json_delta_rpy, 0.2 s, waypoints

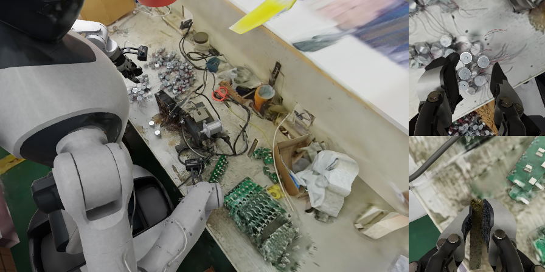R 244 -209 29, 15 40 -91, 94 -35 0, 11. L 228 360 138, 39 -18 -90, -42 -91 0, 32. Camera 97 -507 985, 25 45 -86, 87 -49 -1

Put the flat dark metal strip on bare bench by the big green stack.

{"right": {"position": {"x": 1.1, "y": -1.1, "z": -4.7}, "rotation": {"roll": 0.0, "pitch": -0.4, "yaw": 0.0}, "grip": 0.00}, "left": {"position": {"x": -0.3, "y": -0.2, "z": -0.2}, "grip": 0.25}}
